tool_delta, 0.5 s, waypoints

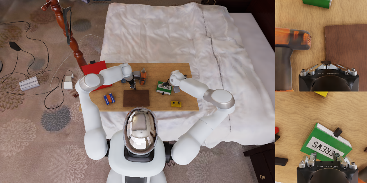R 247 1194 774, -12 90 41, -96 0 -29, 47. L -8 1231 753, 26 97 1, 1 1 -100, 0. Camera 1376, 1 86 51, 100 -1 0

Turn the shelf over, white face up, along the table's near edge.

R504501501499501500501 L502562500499501500500
